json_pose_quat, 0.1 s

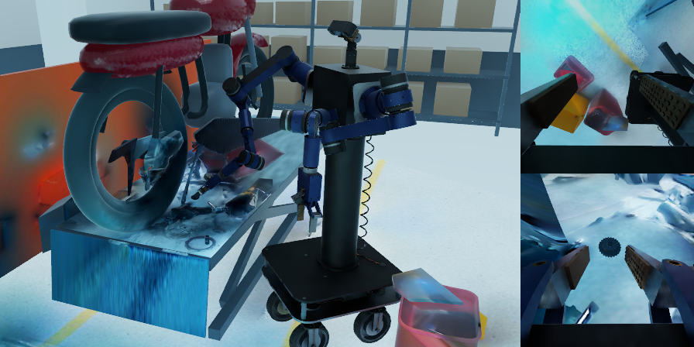R 494 -359 41, 48 -58 -66, -73 -68 7, 47. L 348 470 229, 4 -1 -100, 1 -100 1, 75. Camera 939 1675 891, -32 -88 -34, -94 34 0
{"right": {"position": [0.494, -0.359, 0.041], "rotation": [0.194, 0.841, -0.351, 0.364], "gripper": 0.047}, "left": {"position": [0.348, 0.470, 0.229], "rotation": [0.003, 1.000, 0.005, 0.018], "gripper": 0.075}}

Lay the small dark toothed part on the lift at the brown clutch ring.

{"right": {"position": [0.495, -0.363, 0.039], "rotation": [0.194, 0.843, -0.347, 0.362], "gripper": 0.048}, "left": {"rotation": [0.003, 1.000, 0.004, 0.017]}}
